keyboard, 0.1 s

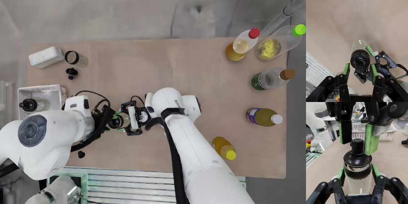R -257 780 -71, -95 24 -20, -21 0 98, 62. L -264 708 -69, 13 99 -4, 55 -4 84, 48. Camera 852, -14 99 1, 99 14 0

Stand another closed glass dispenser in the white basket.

R> x40 L> x40
